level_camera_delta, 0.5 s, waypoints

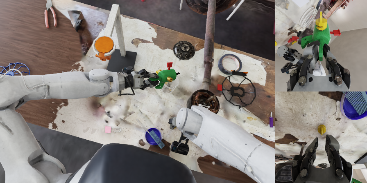R 187 772 52, 0 100 1, -97 0 25, 20. L 82 650 247, 95 24 18, 5 -71 70, 9. Camera 833, 0 96 27, 100 0 0

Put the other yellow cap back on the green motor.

R499533497500501501499 L500500500500500500491
